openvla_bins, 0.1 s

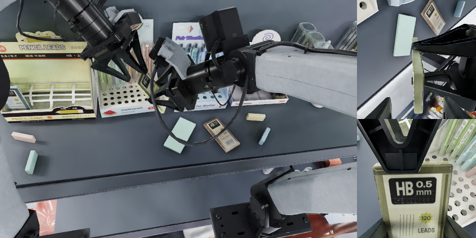R -47 -60 550, -82 17 54, 23 -77 59, 47. L -92 -97 512, 54 62 57, 82 -21 -54, 45. Camera 554, 9 -57 -82

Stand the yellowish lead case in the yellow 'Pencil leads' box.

128 128 128 128 128 128 94 131 132 131 127 129 128 118
